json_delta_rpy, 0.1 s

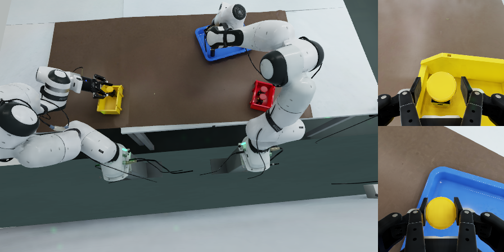R 674 -189 132, 49 29 -82, 53 -85 1, 40. L 342 400 68, 4 -75 -66, -100 -6 0, 62. Camera -243 -16 1138, 30 -2 -95, -6 -100 0

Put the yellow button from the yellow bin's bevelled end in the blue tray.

{"right": {"position": {"x": 15.8, "y": -23.0, "z": -2.8}, "rotation": {"roll": -0.1, "pitch": 0.0, "yaw": -0.7}, "grip": 0.01}, "left": {"grip": 0.25}}
